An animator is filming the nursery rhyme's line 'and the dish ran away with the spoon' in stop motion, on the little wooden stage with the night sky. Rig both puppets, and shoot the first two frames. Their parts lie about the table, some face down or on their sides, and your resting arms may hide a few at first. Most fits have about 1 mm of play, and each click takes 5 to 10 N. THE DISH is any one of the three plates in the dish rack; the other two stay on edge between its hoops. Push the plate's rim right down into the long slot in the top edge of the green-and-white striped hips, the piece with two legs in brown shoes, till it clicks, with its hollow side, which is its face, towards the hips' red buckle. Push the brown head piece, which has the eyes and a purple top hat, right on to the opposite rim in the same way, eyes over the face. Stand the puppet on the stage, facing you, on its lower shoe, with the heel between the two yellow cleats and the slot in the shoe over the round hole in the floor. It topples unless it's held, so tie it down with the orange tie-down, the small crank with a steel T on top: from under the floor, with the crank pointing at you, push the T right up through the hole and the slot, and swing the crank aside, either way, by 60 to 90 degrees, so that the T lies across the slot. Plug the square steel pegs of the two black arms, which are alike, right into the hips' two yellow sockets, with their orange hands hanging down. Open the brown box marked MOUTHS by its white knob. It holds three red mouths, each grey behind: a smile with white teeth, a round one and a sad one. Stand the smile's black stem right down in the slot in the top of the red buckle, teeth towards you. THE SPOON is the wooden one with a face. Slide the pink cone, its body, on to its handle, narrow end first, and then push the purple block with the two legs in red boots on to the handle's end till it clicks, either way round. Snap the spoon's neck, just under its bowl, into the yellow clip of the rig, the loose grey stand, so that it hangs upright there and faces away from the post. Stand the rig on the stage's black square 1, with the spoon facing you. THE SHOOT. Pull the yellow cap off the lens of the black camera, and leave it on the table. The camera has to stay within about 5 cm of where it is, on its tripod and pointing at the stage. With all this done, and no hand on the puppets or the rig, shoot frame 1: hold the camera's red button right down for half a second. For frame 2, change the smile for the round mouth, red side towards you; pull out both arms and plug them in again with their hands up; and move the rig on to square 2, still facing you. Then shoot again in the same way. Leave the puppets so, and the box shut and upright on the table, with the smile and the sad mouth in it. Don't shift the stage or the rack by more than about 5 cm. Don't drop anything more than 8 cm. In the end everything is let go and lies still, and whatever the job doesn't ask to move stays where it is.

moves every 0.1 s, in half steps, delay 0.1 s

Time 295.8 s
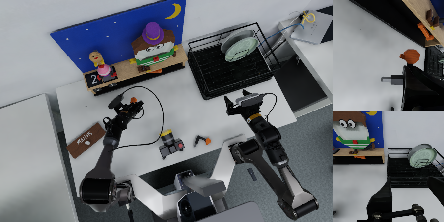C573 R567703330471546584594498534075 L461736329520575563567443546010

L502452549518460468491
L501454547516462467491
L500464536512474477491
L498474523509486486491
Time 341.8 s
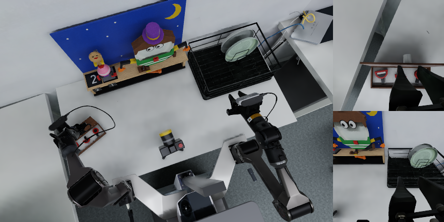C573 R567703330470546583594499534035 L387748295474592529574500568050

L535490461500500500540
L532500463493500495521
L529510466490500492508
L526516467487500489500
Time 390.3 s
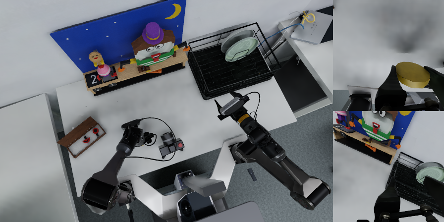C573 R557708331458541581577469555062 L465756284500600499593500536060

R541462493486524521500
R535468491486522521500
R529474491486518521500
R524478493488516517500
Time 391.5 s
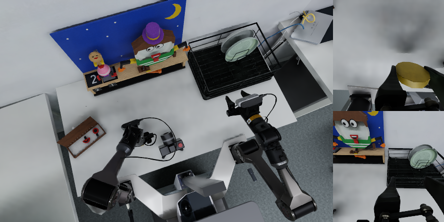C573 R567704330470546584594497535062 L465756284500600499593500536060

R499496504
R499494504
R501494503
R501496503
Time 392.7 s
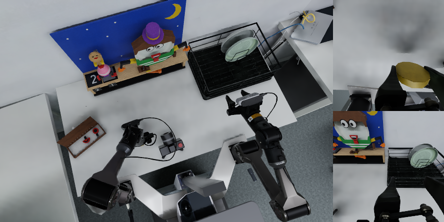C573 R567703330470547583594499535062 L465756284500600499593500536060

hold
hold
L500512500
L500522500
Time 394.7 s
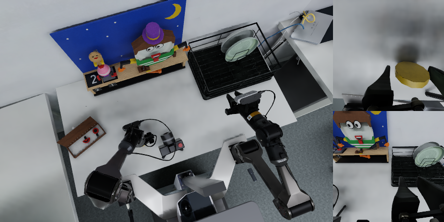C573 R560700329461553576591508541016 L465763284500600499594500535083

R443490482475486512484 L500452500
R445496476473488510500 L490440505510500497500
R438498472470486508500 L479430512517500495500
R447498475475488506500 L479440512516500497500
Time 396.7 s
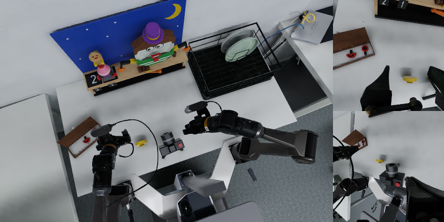C573 R517712294451587508580541544000 L442726289494582557594485532083

R484532448489496490500 L472460495522498510500
R489536447489496490500 L474460491521498512500
R492542444489496488500 L472458488523496514500
R490552433488494485500 L473452486526494516500
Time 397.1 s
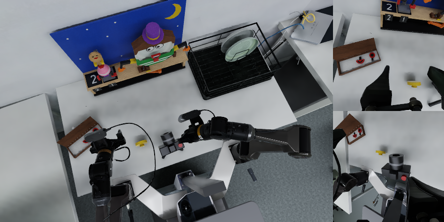C573 R514718284458591499581538544000 L436719287486573567594489531083

R494542449491496488500 L480462491521496512500
R497542465494498492500 L476458485523494514500
R498542474496498494500 L473456480524494517500
R499544478496500494500 L473456480523494519500
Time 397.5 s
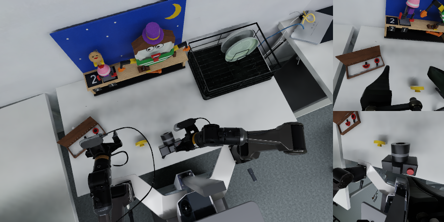C573 R513724278463593495582536544000 L432714285480565573594492533083

R500534483 L481464487518496515500
R501520490 L487468489515496512500
R503510492 L489472488513496511500
R504508495 L488472487513496511500
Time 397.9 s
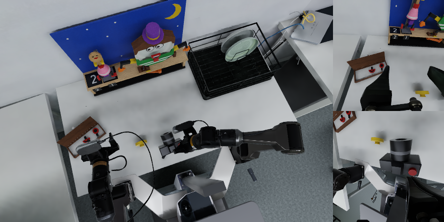C573 R513728276464593494583535544000 L430709282473556578594497534083

R504508495 L489474490514496509500
R504508495 L491476490514496509500
R504506495 L491478490512496508500
R503502497 L491478490512496508500
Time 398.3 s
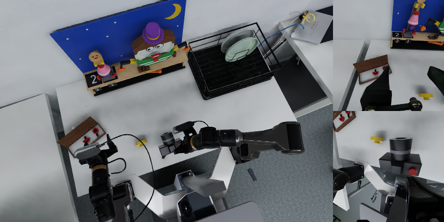C573 R513729275465593494583534544000 L428707280469551580593500536083

L492478493510496508500
L493482495509498505500
L497486497506498502500
L498488499
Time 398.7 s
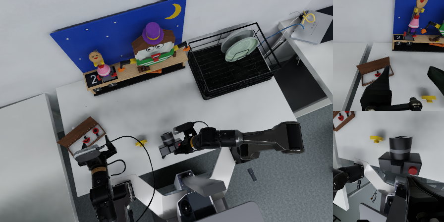C573 R513729275465593494583534543000 L427705279466547581593502538083

L500490500
L500490500
L500490500
L502490501
L502492501
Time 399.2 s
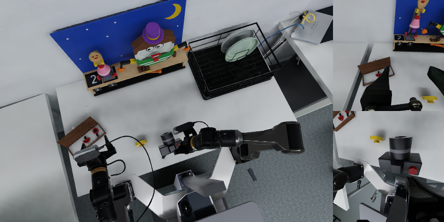C573 R513729275465593494583534543000 L426705279465547581592503538083

L502494501
L502494501
L502496501
hold
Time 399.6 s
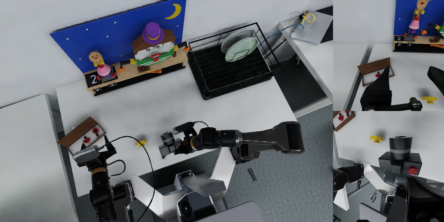C573 R513729275465593494583534543000 L426704279465546582592502538083

hold
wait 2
R497510503
R495518507
R495516507
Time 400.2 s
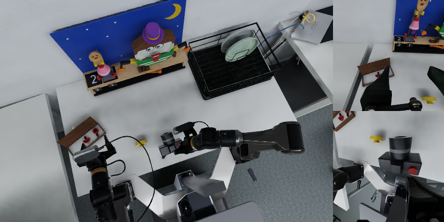C573 R513730275465593494583534544000 L426704279465546582592502538083

R494518506
R493520508
R495518507
R495518507
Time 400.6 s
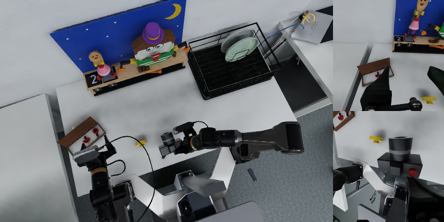C573 R513732276464593494583535545000 L426704279465546582592502538083

R495518507
R494522506
R494524506
R496522505
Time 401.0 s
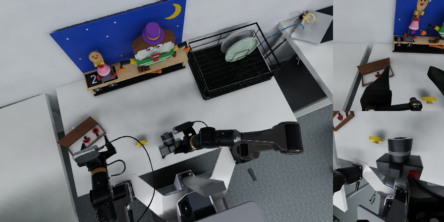C573 R512733276463593494582536544000 L426704279465546582592502538083

R498518506
R501514504
R501514504
R501514504
R501514504
R501512504
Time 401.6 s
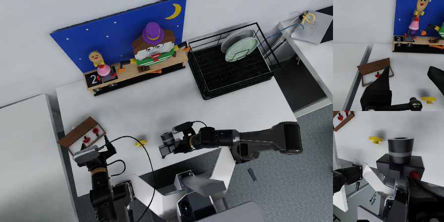C573 R512734276463593493582536544000 L426704279465546582592502538083

R501512504
R501512503
R503510503
R506510502
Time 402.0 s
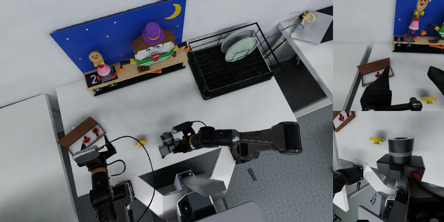C573 R511734277462592493582537544000 L426704279465546582592502538083

R506510502
R506510502
R506510502
R506510502
R506510502
R506510502
R506510502
R506510502
R508484494
R513458488
R513462488
R510470491
R504476495
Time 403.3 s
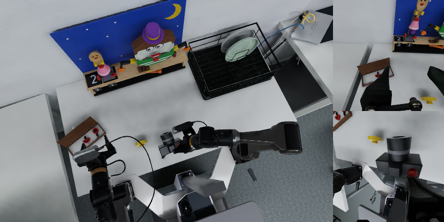C573 R513732276466594493584533543000 L426704279465546582592502538083

R498474495502498507500
R496474494502498507500
R496474494502498507500
R497478497
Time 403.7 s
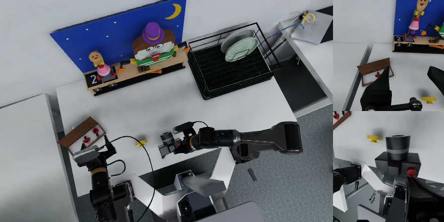C573 R513731276466594494584533543000 L426704279465546582592502538083

R498486499
R500494500
hold
hold
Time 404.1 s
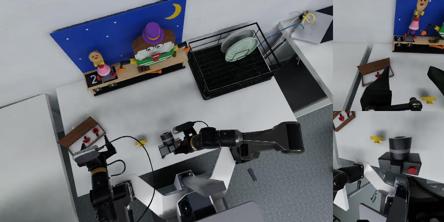C573 R513729275464593494583534544000 L426704279465546582592502538083

hold
hold
R502482524504502506500 L498498512500500500482
R504464548509504510500 L498496523500500500482
R507452566512504513500 L498494531499500497490
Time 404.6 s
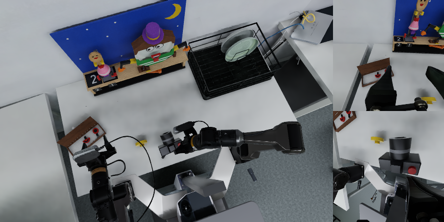C573 R513727277462592495582536544000 L427704280466546582593502538066

R512448574514504513500 L498492548
R518450576516504514500 L498488561
R522450576518506515500 L499484570
R516464557513504511500 L499488552
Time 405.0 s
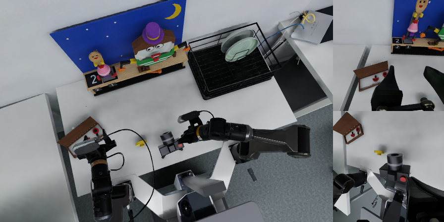C573 R515719289455589504581539544000 L426702288466547582593501538066

R521466556516504510500 L499488557
R527464562518506510500 L499490563500502500500
R534458571521508512500 L501488577
R528468554518506508500 L502490560
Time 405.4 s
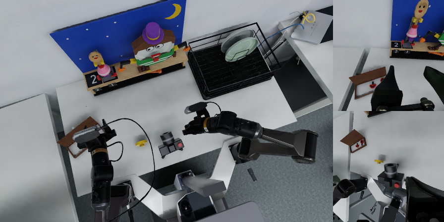C573 R519712299449585513580541545000 L426699298467547582593501537066

R532472554519504507500 L500490559
R541470559523506508500 L500492566
R551468567527508507500 L501488577
R538478549521506505500 L500492559
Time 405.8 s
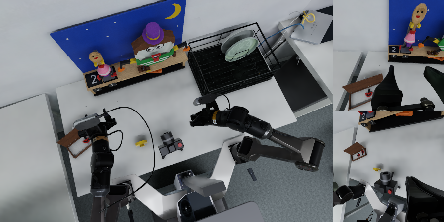C573 R524707307446581523579540546000 L426697307466547582593501538066

R541484546522508503500 L502494562
R550484551527510503500 L499488570498502499500
R559482557530512504500 L500488578
R563484556534512501500 L500488585
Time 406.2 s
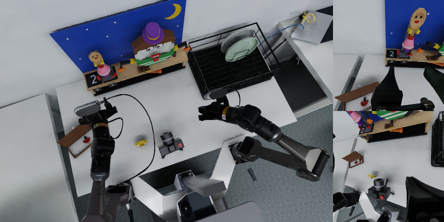C573 R532703314445576536581536547000 L426695318467547582593501537066

R564486552534512499500 L501490587
R562490547532512499500 L501490583
R563494543534512495500 L501490581497502497500
R563498537534514495500 L501492581
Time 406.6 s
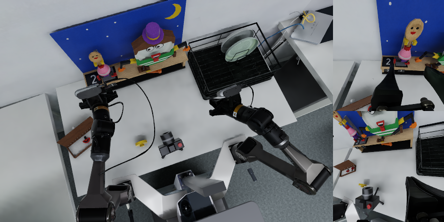C573 R544700323449567554585526546000 L426691334468546583593501536066

R559500531532512494500 L498496578
R563504531531514490500 L496500573494498498500
R562506528532514488500 L496500566494498498500
R553510523527514490500 L497502556494498498500
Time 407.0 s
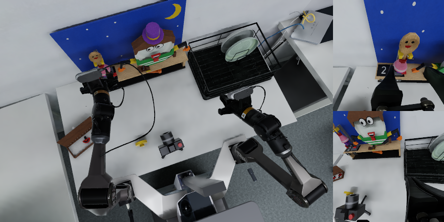C573 R554700326455559567588517544000 L427689346469546583594500535066

R538508518520510492500 L498506537494500498500
R531508513517508493500 L498512518494500498500
R528508512515508493500 L498514506494500500500
R526508509515508493500 L496514499494498500500
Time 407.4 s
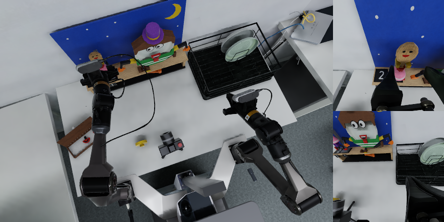C573 R561701328462553576591508540000 L427688352470547583594499535066

R524508510513506494500 L496514499494498500500
R522506510512506496500 L496512499
R518506508510506495500 L496512499
R516506508510504497500 L498510499
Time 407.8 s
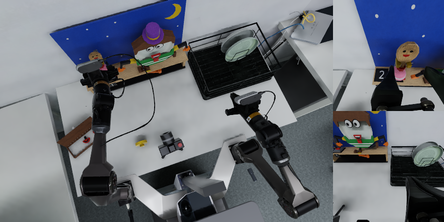C573 R565702329467550581593501537000 L427688352469548582594500535066

R516506508510506497500 L498508499
R513506507507504498500 L498504499
R505504504
R501502504
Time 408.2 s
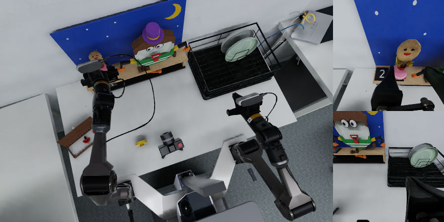C573 R567703330470548583594498535000 L427689352469549581594501535066

R501502504
R499502504
R499502504
R499502504
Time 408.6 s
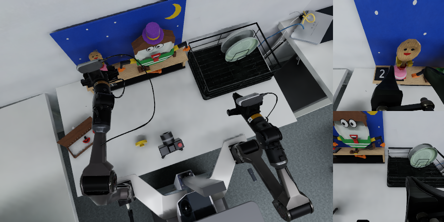C573 R567703330470547583594499535000 L427689352469549581594501535066

hold
hold
hold
hold
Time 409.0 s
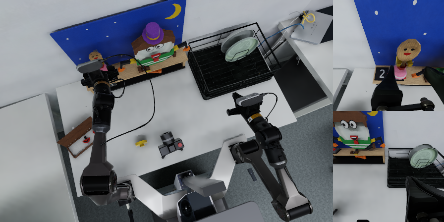C573 R567703330470546583594499535000 L427689352469549581594501535066

hold
hold
L495508515
L490516528
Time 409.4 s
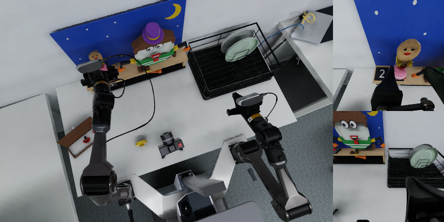C573 R567703330470546583594499535000 L427689352469549581594501535066

L489518532
L489516532
L492510529
L493504527
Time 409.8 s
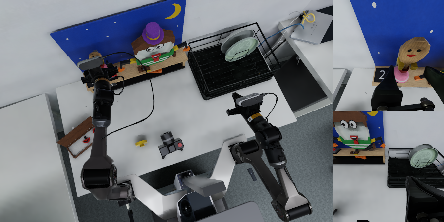C573 R567703330470546583594499535000 L425694357469551580593501536066

L494504523
L493500519
L494500517
L496500518
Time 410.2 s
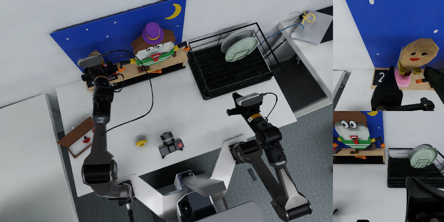C573 R567703330470546583594499535000 L424695359469551580593501536066

L495502520
L497500516
L499498510
L500494506
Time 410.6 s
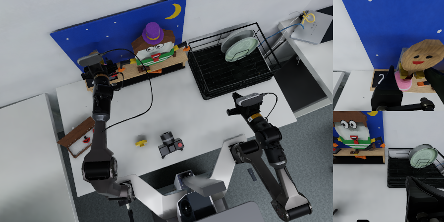C573 R567703330470546583594499535000 L423696361469551580593501536066

L501492504
L501492504
L501494504
L501494504
L499496502
